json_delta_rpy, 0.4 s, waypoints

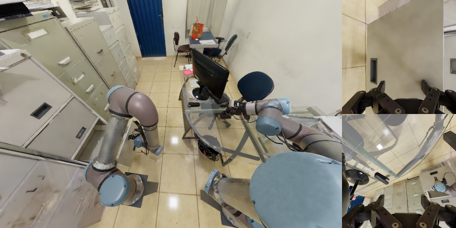R 516 -218 227, 38 67 -64, -87 50 0, 87. L 358 511 -149, -7 81 -58, -5 58 82, 87. Camera 57 26 771, 58 12 -80, 13 -99 -5

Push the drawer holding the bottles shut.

{"right": {"position": {"x": 0.5, "y": -0.4, "z": 1.0}, "rotation": {"roll": -0.8, "pitch": 0.0, "yaw": -0.2}, "grip": 1.00}, "left": {"position": {"x": -4.7, "y": 38.3, "z": 0.0}, "rotation": {"roll": 0.4, "pitch": 0.0, "yaw": 0.1}, "grip": 1.00}}
